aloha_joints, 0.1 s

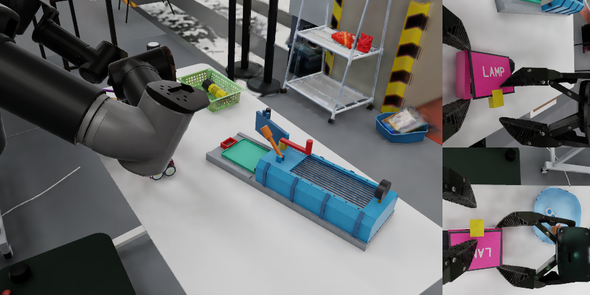R joints -63 -38 86 -122 -51 64 10, 309 12 55, 3 42 -91, 100 -4 1, 51. L joints -42 52 -79 -89 30 -5 -41, 356 52 17, -3 -82 -57, -100 4 0, 72. Camera 63 -853 722, 40 70 -59, 87 -50 0
[-0.742, 0.905, -1.375, -1.553, 0.516, -0.084, -0.708, 0.77, -1.098, -0.662, 1.496, -2.137, -0.883, 1.117, 0.167, 0.54]

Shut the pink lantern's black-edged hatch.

[-0.742, 0.905, -1.375, -1.553, 0.516, -0.084, -0.708, 0.33, -1.079, -0.657, 1.519, -2.115, -0.858, 1.094, 0.162, 0.54]
